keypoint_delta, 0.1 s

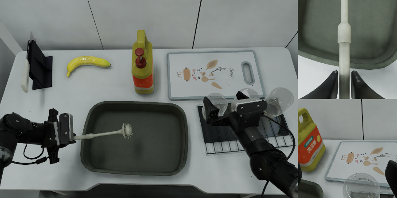R 184 648 329, -27 29 92, 96 16 23, 98. L -275 728 245, 35 92 20, 13 16 -98, 15. Camera 869, -4 89 46, 100 5 0

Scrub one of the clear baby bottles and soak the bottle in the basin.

R502535494506504507519496499 L500500500498498515502503485
